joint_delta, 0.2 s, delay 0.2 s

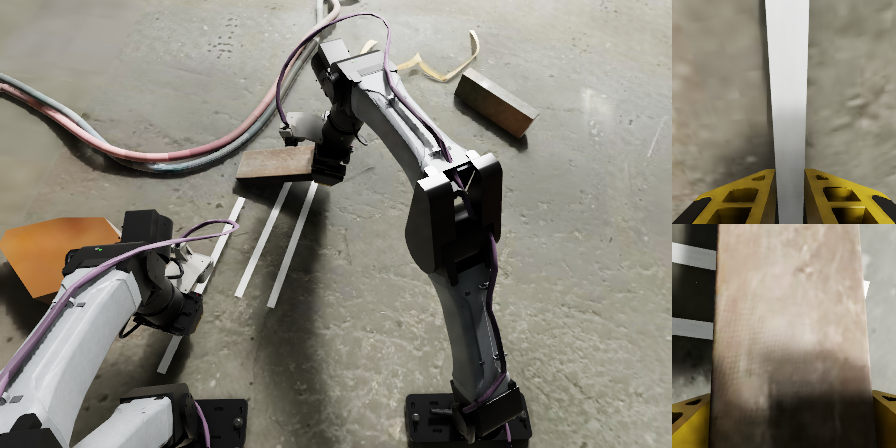R joints 24 138 130 -71 -11 -59, 456 1 83, 8 25 -97, 99 -12 5, 71. L joints 5 70 36 -57 0 22, 159 245 38, -3 0 -100, -30 -95 1, 14. Camera 18 15 702, 43 -5 -90, -2 -100 4

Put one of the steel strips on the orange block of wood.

R499495493508495498481 L685526684353501637486
